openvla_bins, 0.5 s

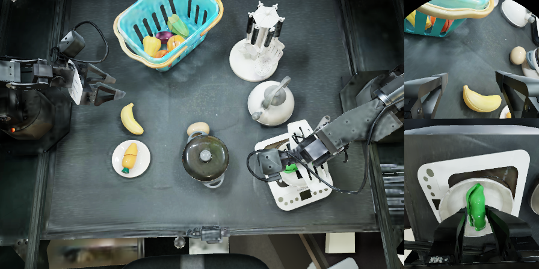R 231 71 739, 0 29 96, -23 -93 28, 27. L -216 -119 764, 80 0 60, 48 60 -64, 62. Camera 792, -1 -28 -96

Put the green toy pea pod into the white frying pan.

128 128 127 128 128 128 171 128 128 128 128 128 128 255
